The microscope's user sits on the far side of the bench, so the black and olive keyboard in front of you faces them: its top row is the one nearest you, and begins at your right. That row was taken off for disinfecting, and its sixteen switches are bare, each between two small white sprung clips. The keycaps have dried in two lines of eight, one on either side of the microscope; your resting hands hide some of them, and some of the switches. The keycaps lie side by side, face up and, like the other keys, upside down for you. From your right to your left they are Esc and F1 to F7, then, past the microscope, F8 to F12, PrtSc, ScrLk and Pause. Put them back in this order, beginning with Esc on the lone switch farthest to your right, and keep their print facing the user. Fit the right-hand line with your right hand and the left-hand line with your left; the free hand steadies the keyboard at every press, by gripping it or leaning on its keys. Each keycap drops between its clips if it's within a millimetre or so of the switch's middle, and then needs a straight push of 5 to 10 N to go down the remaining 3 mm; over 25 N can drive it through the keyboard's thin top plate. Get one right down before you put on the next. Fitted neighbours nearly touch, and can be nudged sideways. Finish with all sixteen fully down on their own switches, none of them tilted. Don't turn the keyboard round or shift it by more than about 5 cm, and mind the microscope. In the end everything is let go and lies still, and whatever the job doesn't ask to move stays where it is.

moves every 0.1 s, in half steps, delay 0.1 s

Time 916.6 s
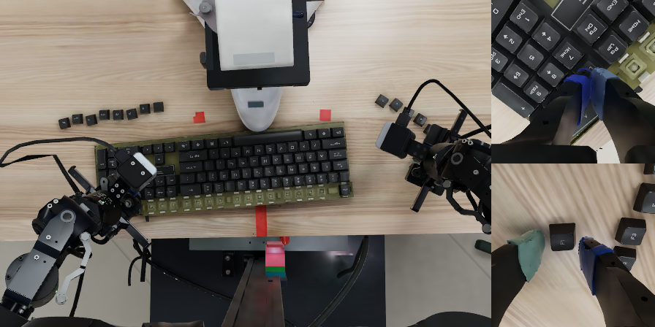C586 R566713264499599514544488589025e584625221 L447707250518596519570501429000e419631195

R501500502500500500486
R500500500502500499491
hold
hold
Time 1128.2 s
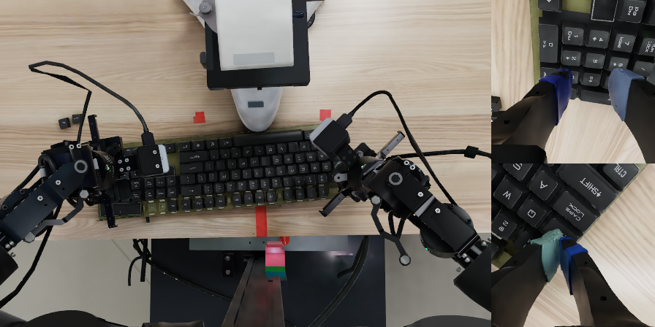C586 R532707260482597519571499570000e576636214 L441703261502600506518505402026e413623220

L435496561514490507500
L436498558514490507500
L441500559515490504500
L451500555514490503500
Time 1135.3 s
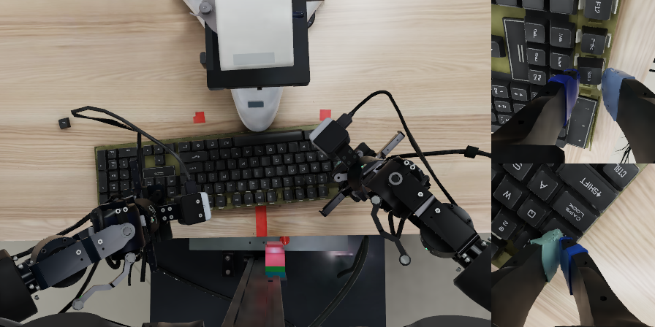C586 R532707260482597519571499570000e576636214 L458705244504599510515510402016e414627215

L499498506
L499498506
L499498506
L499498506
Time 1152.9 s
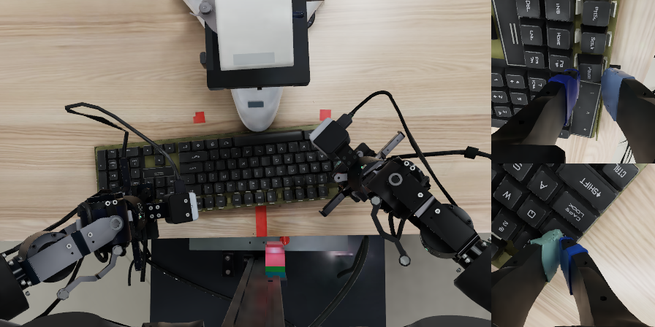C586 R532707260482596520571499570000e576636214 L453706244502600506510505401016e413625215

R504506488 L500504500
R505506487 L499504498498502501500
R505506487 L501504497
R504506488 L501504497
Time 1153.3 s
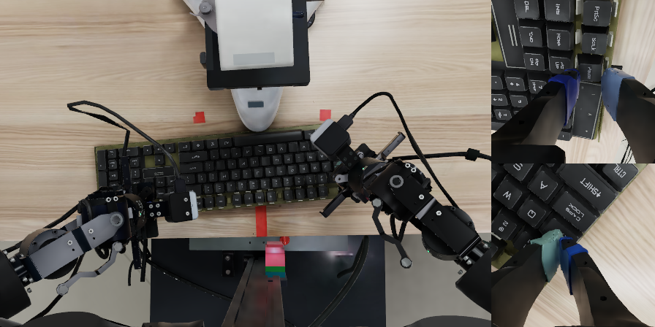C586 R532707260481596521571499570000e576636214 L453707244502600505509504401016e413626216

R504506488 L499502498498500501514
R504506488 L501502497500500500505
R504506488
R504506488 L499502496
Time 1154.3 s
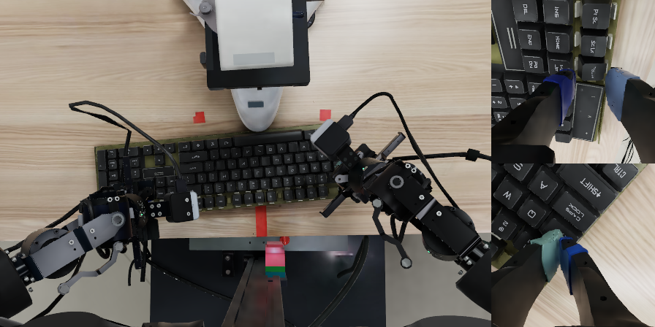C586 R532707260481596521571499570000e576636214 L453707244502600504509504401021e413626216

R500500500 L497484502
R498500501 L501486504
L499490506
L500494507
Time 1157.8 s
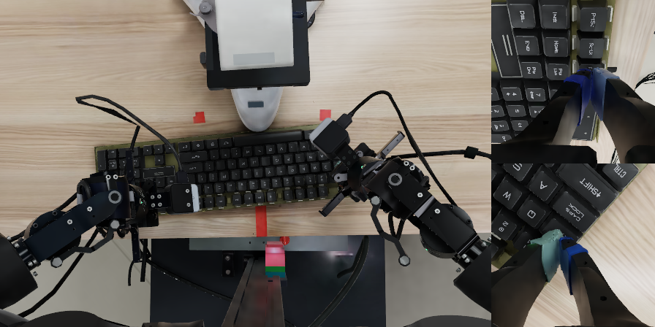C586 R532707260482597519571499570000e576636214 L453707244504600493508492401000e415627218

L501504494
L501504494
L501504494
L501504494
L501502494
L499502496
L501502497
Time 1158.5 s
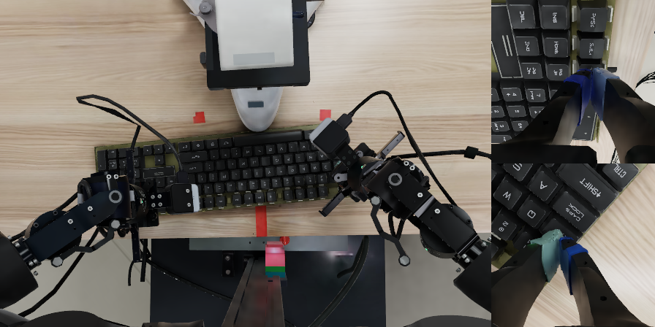C586 R532707260482597519571499570000e576636214 L453707244503600492508492401000e414627218

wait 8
R500490500 L501492497
R500480500 L501482497
R502464499500502500540 L498466497500500500540
R505454504503502501540 L496456501500500500540
R516448502503502501530 L486450500503500501530
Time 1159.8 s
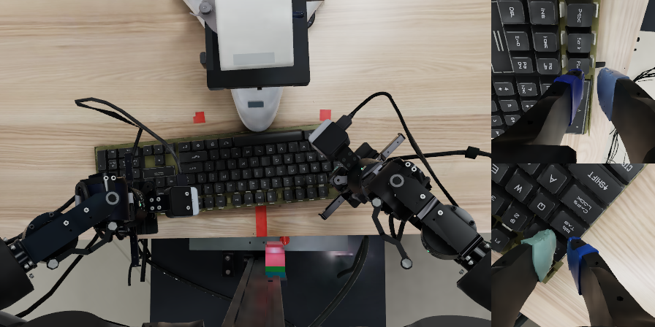C586 R531704259483597517571500570020e577635214 L453704242503599489508489401020e413625218

R522446497503500501510 L479446502504500499510
R519464499 L482464502
R507482503 L496482508
R499492503 L502492511
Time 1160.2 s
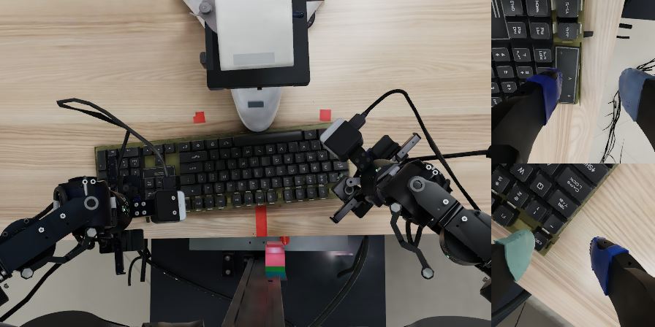C586 R534697258483597518571500570040e581631213 L450697240503599489509489401040e410619216

R501492504 L502492511
R502492506 L500492510
R501494504 L501492509
R502496503 L502496506
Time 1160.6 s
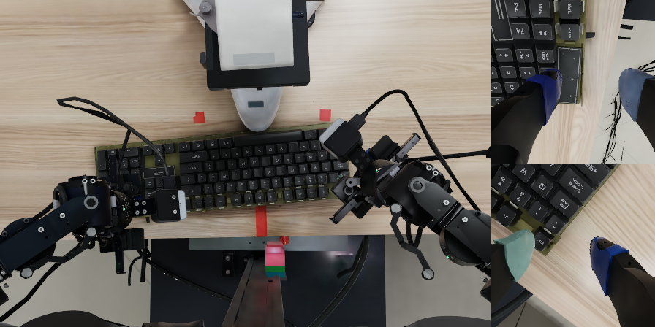C586 R534696258482597518571500570040e581630213 L450696241503599490509490401040e410619216

R501498502 L499498503
hold
hold
hold
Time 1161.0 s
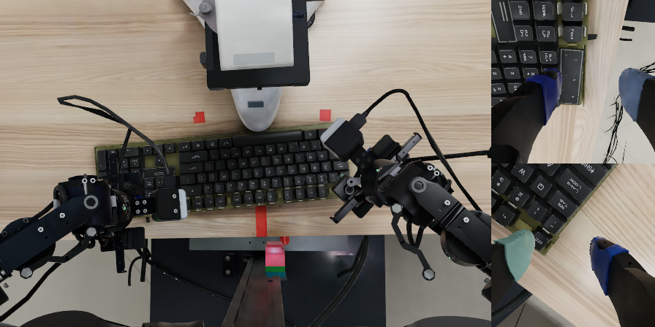C586 R534696258482597518571500570040e581630213 L451696241504599491508490401040e410619216

hold
hold
hold
hold
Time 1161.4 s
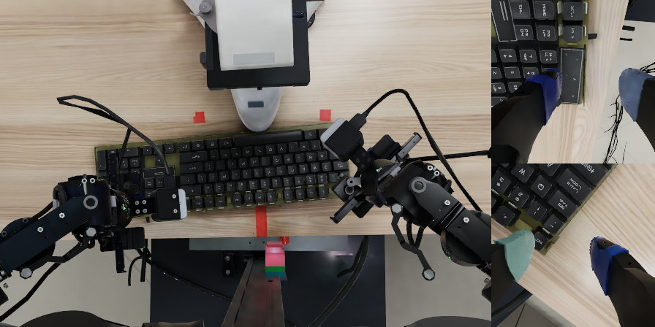C586 R534696258482597518571500570040e581630213 L451696241503600491508490401040e410619216

hold
hold
hold
hold
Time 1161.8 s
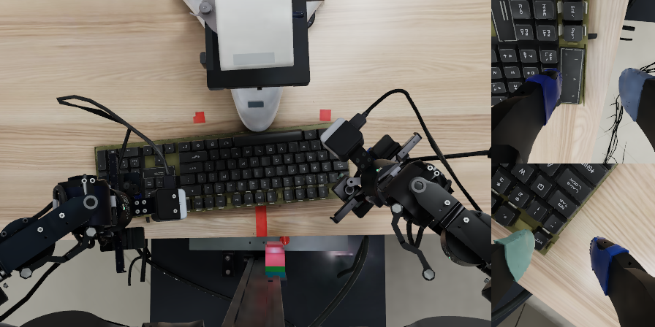C586 R534696258482597518571500570040e581630213 L451696241503600491509490401040e410619216

hold
hold
hold
hold
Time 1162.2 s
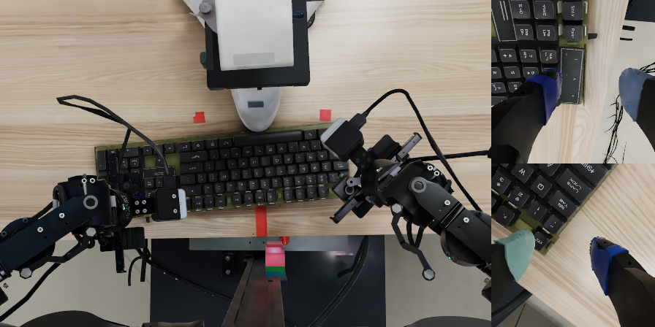C586 R534696258482597518571500570040e581630213 L451696241503600491509490401040e410619216

done
